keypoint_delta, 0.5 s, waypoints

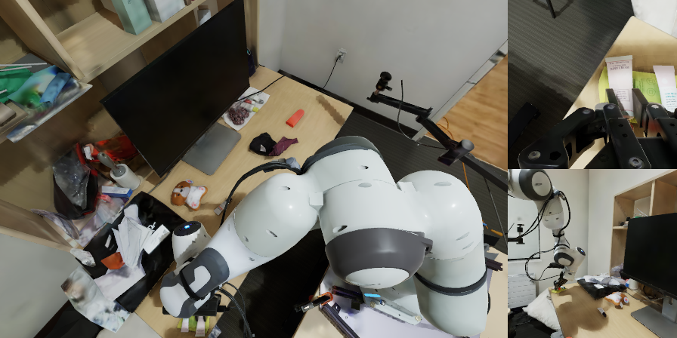R -163 882 -43, 1 80 -60, -100 2 2, 20. Camera 921, 0 88 47, 100 0 0

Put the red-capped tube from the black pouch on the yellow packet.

R493501500477504504517502503
